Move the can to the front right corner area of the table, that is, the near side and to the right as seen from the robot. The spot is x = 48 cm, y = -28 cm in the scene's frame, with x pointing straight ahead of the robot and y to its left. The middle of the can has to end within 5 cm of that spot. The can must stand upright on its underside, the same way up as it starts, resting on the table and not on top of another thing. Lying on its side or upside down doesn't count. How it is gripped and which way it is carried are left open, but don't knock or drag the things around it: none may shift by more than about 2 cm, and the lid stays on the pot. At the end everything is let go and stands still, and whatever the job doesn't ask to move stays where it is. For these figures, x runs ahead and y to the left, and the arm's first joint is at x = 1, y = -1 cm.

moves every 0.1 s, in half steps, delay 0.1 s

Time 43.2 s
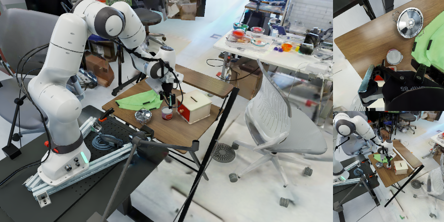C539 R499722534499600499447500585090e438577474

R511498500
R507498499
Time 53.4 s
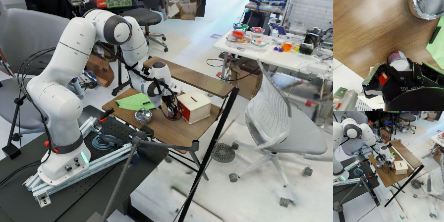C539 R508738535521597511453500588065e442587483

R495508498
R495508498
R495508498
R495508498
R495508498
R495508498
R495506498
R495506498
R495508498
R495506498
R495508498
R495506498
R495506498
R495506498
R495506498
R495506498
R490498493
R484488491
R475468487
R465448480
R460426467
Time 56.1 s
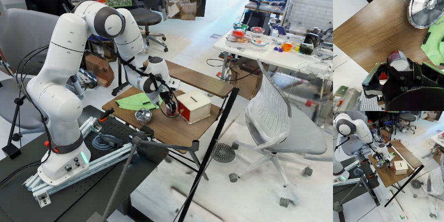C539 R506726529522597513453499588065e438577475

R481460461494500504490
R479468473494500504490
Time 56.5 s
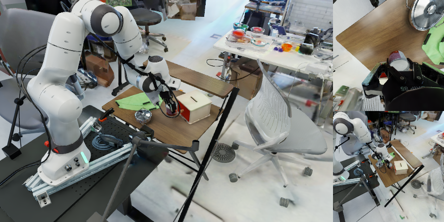C539 R506723526521597512453499588065e437575473

R480472480
R485472484
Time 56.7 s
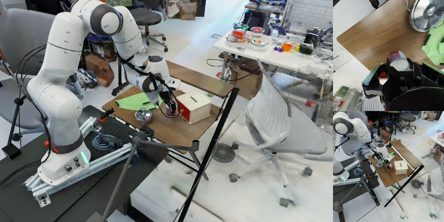C539 R505723525521597511453500588064e436574472

R492474490
R496480494
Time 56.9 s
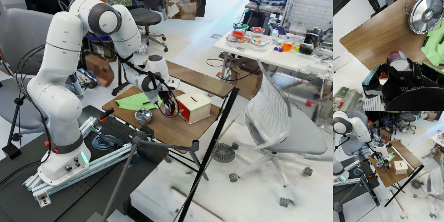C539 R504722524520597511453500588064e435573471

R499490497
hold
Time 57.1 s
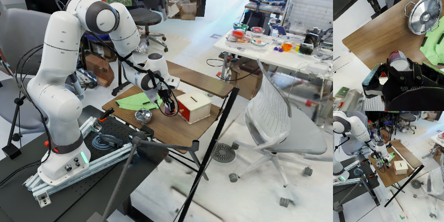C539 R503720523519597511453499588064e434571470

R503506503
R503508503
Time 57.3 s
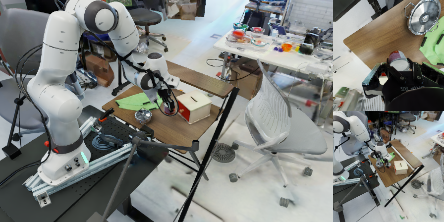C539 R503719523519597511453500588064e434571469

R505506504
R505506504
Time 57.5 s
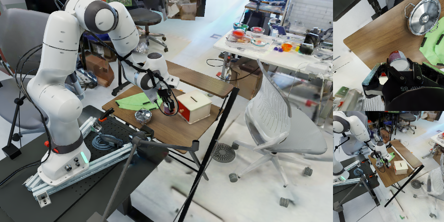C539 R503719523519598511453500588064e434571469

R505506504
R505506504
R505506504
R506506505
R506504505
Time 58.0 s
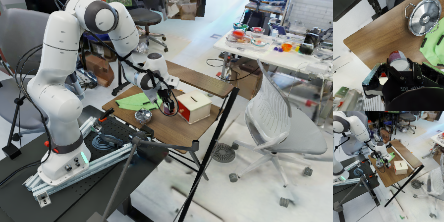C539 R503720523519598510452500588064e434571469

R506502505
R505500504
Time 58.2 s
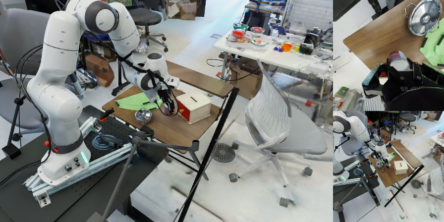C539 R503720523519598510452500588064e434571470

R503500503
hold
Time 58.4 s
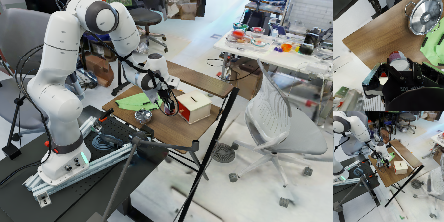C539 R503720523519598510453500588064e434571470

hold
hold
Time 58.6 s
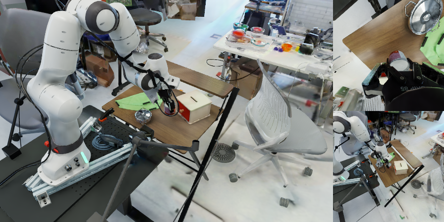C539 R503720523520598510453500588064e434571470

hold
R508500486501502498490
R517500472501506498490
R534502443501514498490
R545504419501520498490
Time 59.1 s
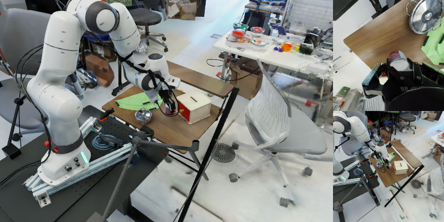C539 R505720522520597510454500589064e435572470

R556506396501530498490
R561508378503538499490
